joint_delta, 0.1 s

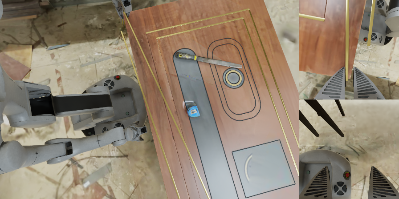R joints -77 -4 1 -92 1 -74 2, 241 -257 -268, 21 0 -98, 0 -100 0, 119. L joints -38 66 138 -92 -25 27 -56, 332 427 15, -2 -1 -100, -98 -19 3, 23. Base. Camera 311 -250 1003, 4 15 -99, 97 -25 0

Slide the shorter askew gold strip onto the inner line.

L490512509480506513500499 B500500500
